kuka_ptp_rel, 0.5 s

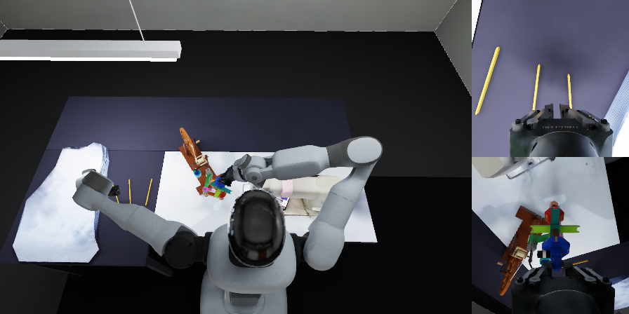R joints 56 68 -76 124 -39 33 -32, 334 122 350, 25 48 -84, -90 43 -2, 19. L joints 124 29 -9 -65 42 -26 -21, 369 703 58, 19 1 -98, -39 92 -7, 12. Camera -170 42 1427, 50 1 -87, 1 -100 0

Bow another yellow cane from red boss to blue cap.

R: GRIP(0.0)
L: PTP_REL {A1 -3.38, A2 1.05, A3 4.41, A4 -2.75, A5 -4.62, A6 0.80, A7 4.88}
L: GRIP(12.5)
